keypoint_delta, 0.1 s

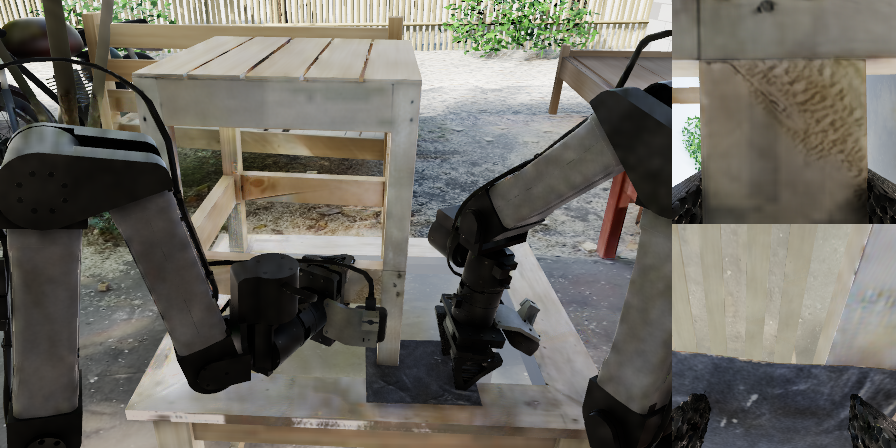R 176 525 581, -15 99 -2, 5 -1 -100, 73. L 12 400 620, 50 7 86, -4 100 -5, 60. Camera 540, 0 45 89, 100 0 0

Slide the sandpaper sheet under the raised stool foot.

R501498496493500503494499493 L500505499497457506493538501
